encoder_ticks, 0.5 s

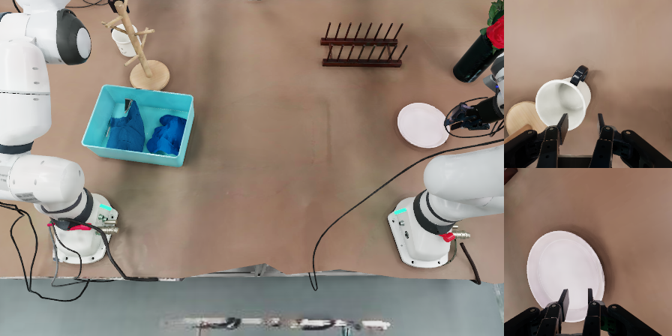R joints -10 -6 -26 -160 36 143 -47, 313 -670 79, 15 38 -91, -31 -86 -41, 27. L joints -6 55 2 -53 -2 98 -90, 735 485 132, -17 1 -99, 98 -6 -17, 42. Camera -282 10 1094, 39 0 -92, 1 -100 1
1929,1982,1756,224,2460,3680,1514,27,1981,2677,2074,1448,2026,3160,1028,42

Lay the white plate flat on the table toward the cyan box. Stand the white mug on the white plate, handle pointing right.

1901,2034,1726,277,2438,3638,1461,27,1981,2668,2075,1440,2024,3159,1029,42
